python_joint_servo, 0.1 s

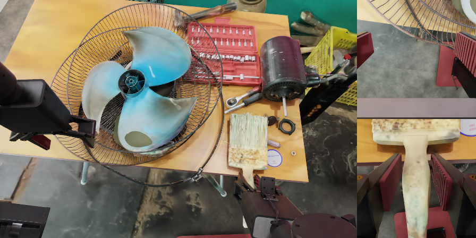R joints -22 110 25 -75 23 109 107, 308 52 25, 52 -8 -85, -14 -99 0, 33. L joints 50 72 -96 -112 -48 143 -50, 374 463 132, -1 -2 -100, 2 -100 2, 86. Camera 204 249 643, 41 -4 -91, -3 -100 3
right.servo_j([-0.387, 1.927, 0.442, -1.306, 0.403, 1.910, 1.863])
right.gripper.move(0.033)
left.servo_j([0.868, 1.252, -1.681, -1.962, -0.846, 2.487, -0.880])
left.gripper.move(0.086)

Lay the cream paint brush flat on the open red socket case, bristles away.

right.servo_j([-0.341, 1.918, 0.439, -1.319, 0.453, 1.929, 1.879])
right.gripper.move(0.000)
left.servo_j([0.868, 1.256, -1.676, -1.963, -0.843, 2.485, -0.883])
